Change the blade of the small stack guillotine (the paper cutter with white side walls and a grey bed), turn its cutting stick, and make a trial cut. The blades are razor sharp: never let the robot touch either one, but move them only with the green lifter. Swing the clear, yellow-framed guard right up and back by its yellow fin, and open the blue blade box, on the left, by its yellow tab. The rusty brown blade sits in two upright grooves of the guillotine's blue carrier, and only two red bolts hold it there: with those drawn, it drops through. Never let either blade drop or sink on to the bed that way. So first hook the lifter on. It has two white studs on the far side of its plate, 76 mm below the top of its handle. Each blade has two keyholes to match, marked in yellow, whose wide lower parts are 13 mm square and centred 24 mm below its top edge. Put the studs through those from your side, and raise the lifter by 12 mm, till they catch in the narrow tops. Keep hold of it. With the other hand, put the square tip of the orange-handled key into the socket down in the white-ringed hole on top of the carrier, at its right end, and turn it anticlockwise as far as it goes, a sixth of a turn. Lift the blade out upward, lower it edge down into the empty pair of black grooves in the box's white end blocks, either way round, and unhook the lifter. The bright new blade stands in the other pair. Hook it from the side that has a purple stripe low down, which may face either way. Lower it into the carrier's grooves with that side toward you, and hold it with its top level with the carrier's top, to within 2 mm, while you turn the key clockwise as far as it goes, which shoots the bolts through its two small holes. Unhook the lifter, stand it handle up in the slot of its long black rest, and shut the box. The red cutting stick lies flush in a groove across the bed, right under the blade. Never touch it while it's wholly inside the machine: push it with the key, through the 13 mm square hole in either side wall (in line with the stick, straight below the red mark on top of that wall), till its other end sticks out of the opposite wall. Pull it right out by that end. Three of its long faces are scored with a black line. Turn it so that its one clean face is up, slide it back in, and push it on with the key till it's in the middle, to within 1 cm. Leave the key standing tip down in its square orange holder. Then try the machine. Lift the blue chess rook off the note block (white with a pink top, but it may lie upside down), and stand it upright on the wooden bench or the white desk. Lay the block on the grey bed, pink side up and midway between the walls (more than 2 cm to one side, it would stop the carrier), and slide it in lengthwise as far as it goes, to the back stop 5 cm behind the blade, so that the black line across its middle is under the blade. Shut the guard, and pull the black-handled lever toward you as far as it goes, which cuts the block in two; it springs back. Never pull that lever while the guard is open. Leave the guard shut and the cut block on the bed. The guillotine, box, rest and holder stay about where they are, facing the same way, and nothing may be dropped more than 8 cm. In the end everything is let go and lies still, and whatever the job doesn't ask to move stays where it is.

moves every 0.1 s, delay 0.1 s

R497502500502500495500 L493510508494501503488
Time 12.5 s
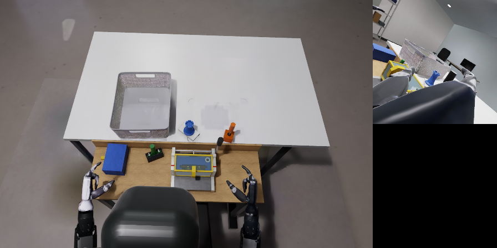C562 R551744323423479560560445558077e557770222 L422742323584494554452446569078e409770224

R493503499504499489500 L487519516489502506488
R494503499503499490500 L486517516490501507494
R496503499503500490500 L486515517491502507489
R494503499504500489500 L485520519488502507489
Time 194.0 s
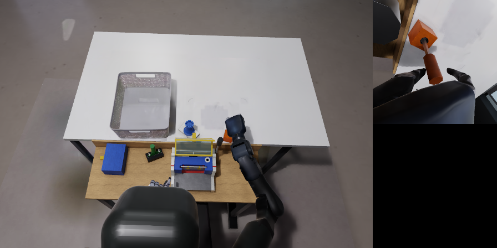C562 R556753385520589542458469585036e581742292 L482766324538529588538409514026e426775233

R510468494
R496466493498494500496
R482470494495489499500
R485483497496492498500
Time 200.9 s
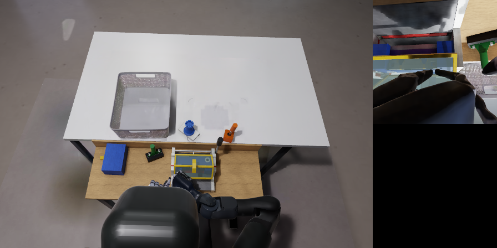C562 R497772332506561579400499508004e580745290 L482766324538529588538409514026e426775233

R504527506508500499500e498522473
R504521504505501499500
R503515504504501499500
R501512504504500500500
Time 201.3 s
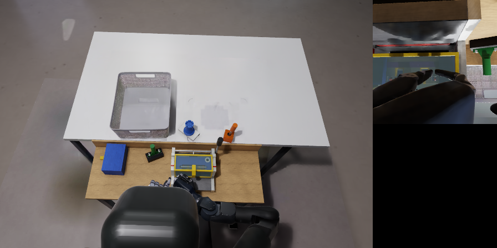C562 R498781334505552585400499506004e579751282 L482766324538529588538409514026e426775233

R500511505504500500500e496512485
R500509504504500499500e496513484
R501508502
R501506506
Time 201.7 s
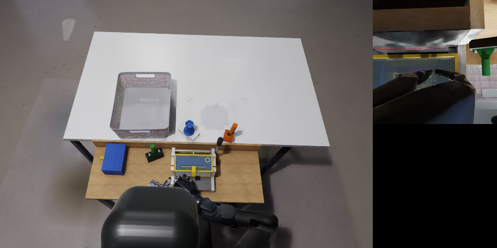C562 R498783335503547588400499504004e579754278 L482766324538529588538409514026e426775233

R501503509
R502501512e496505495
R502500512e496505495
R503500510501503500500
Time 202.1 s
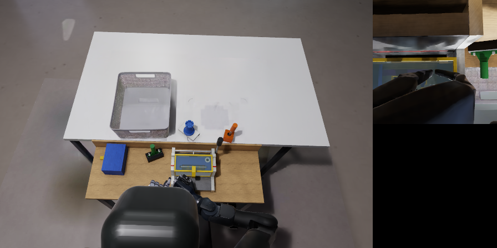C562 R497784335502548588400499503004e578755276 L482766324538529588538409514026e426775233

R503499511501503499500
R503499511501503499500
R503498511502503499500
R504498511502503499500
R504498511501503499500
R504498511501503499500
R504498511502503499500
R504498511502503499500
R504498511502503499500
R504498511502503499500
R504498511501503499500
R507495497501503499500
R511490483502503499500
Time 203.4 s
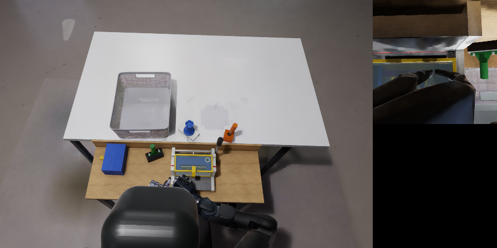C562 R497785335502548588400499503003e578756275 L482766324538529588538409514026e426775233

R509491481
R509485477497502501506
R510474476495504502506e511500484
R507454484493506506510e506498495
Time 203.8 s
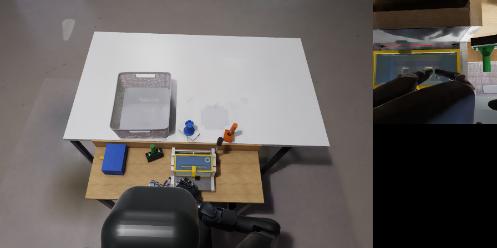C562 R500778329506548588400498507003e580756272 L482766324538529588538409514026e426775233

R506445493490508508509
R502441503490509509514
R500440510490509510512
R497448515490509511514
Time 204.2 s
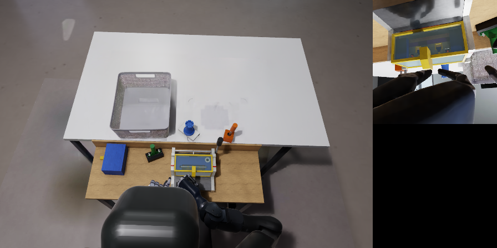C562 R505761327512564576403491522013e580754276 L482766324538529588538409514026e426775233

R496454519491509511510
R496464523490510511513
R496469526490510511510
R497476529490510510511
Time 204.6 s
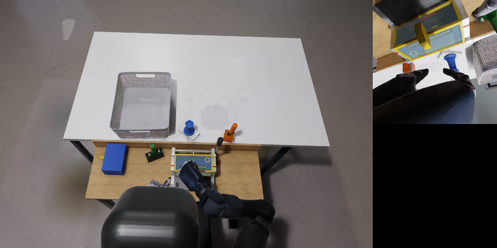C562 R506747333511578562409483538026e574749290 L482766324538529588538409514026e426775233

R499482531490511509508
R500489534488511509511e497471528
R505488539489512508509
R505492541489513509511
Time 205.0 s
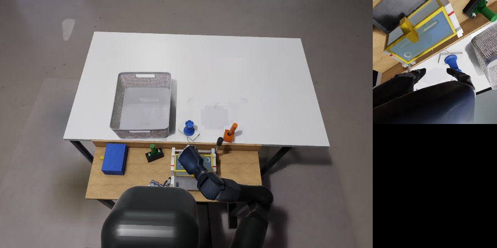C562 R505742344507589545419478554036e571740301 L482766324538529588538409514026e426775233

R502499538487512509508
R502502539487512509510
R500503539487511509508
R499502524492507506505
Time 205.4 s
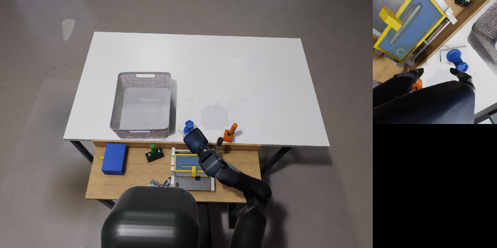C562 R508742359501596528432480571046e568736305 L482766324538529588538409514026e426775233

R499503525492507506507e485499507
R498505530490508508507
R498506524492507506505
R496506523491506505508
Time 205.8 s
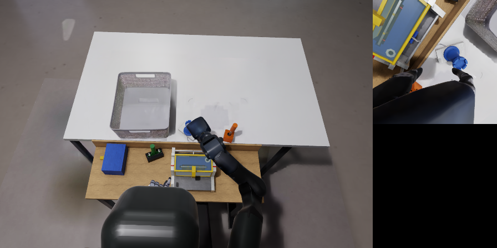C562 R510744370494598517443483580051e564735308 L482766324538529588538409514026e426775233

R497507529489508508507
R499504525492507506505
R497506524491507506507
R496508529489507508507
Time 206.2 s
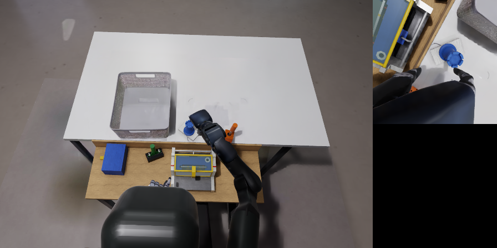C562 R511747380486599505453489588056e559732312 L482766324538529588538409514026e426775233

R497505524492506506505
R496505520493505504507
R494506519493505505507
R496507519492506505505
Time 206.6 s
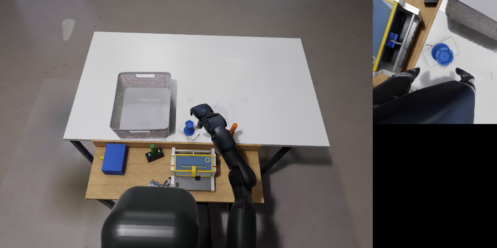C562 R511749389478597496462495592062e553727316 L482766324538529588538409514026e426775233

R495504513494503504500
R493505506497501502500
R493508502
R493510499
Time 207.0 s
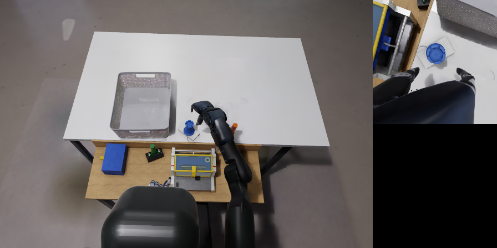C562 R511752394473596492467499594063e549724318 L482766324538529588538409514026e426775233

R494510498
R495510498
R496511498
R496512498
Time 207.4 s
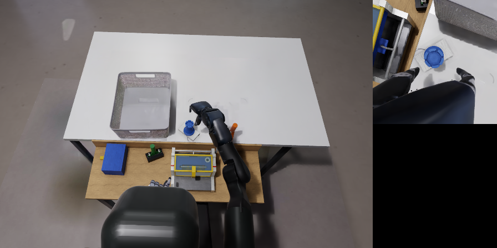C562 R509753394472596492467498594063e547725318 L482766324538529588538409514026e426775233

R497509498
R497507498
R498504499
R498503499
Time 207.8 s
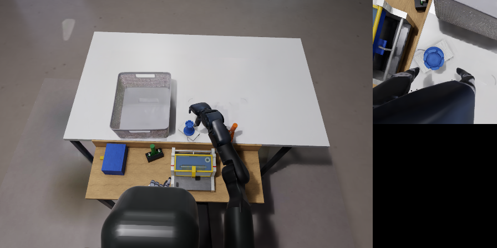C562 R509756394472596492467499594063e547725318 L482766324538529588538409514026e426775233

R498503499
R498502499
R499502499
hold
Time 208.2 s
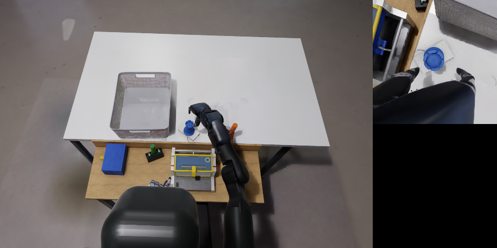C562 R508756394472596491467499594063e547725318 L482766324538529588538409514026e426775233

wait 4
Re511490503
Re520479506
R508495504e524470508
R512490508502503500500e523463509
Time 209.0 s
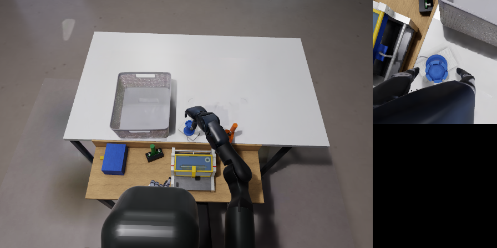C562 R505760391472595488463502593063e549722319 L482766324538529588538409514027e426775233

R511490508502504500500e519459509
R512491509502505500500e515456509
R512492509503505500500e510452508
R511497506501504500500e505448508
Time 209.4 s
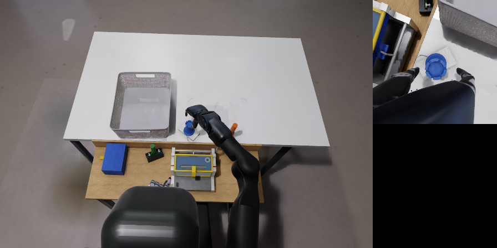C562 R505757393472595489463500593063e554712321 L482766324538529588538409514027e426775233

R508503502500503500500e499441509
R507503502500503499500e491433509
R509501503500504499500e483426509
R512500505500505499500e475421509
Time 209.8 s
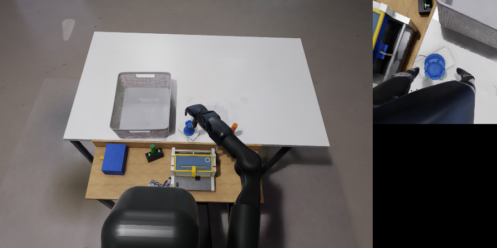C562 R504757392472595488461500592063e555705323 L482766324538529588538409514027e426775233

R516499507501507499500e473424508
R520499509501508499500
R523497511502510499500
R521500508500508500500e477440504
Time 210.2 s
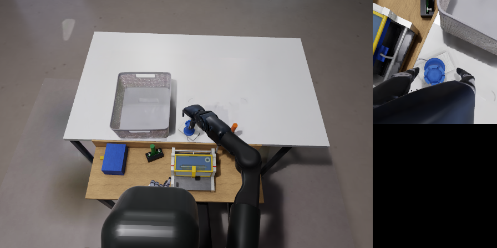C562 R503757392473596489460500592063e553701323 L482766324538529588538409514027e426775233

R515506503499506500500e474443505
R514503505500506500500
R516498509501507500500
R516501506500507500500e478455503
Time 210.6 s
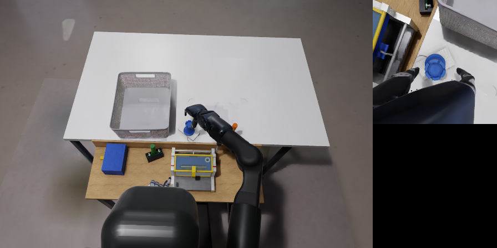C562 R504757392473596489461500592063e554697324 L482766324538529588538409514027e426775233

R515505503499506499500e478457503
R516501506501507499500
R516497509502508499500
R518500508501508499500e483468502
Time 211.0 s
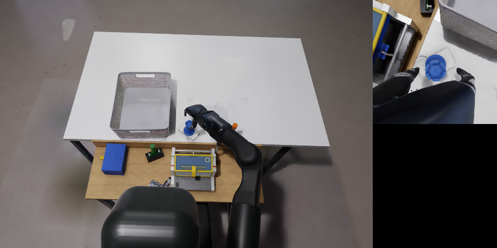C562 R504756392473596489461500592063e552693324 L482766324538529588538409514027e426775233

R518504506500507500500e484470501
R517501507501507499500
R517497510502507499500
R518499509502508500500e491480500
